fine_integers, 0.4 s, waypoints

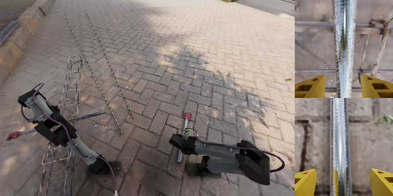R 178 -217 25, 57 -25 -78, -37 -93 3, 56. L 239 623 171, -2 6 -100, 93 36 1, 37. Camera -114 43 853, 63 0 -78, 1 -100 0
17840,-21740,2538,27880,-5151,9639,5626,23902,62277,17128,-17462,-25510,-659,3654

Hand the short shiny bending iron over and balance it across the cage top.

18210,-21618,746,28092,-5191,9708,5592,24198,61862,18840,-18013,-26030,-1592,3749
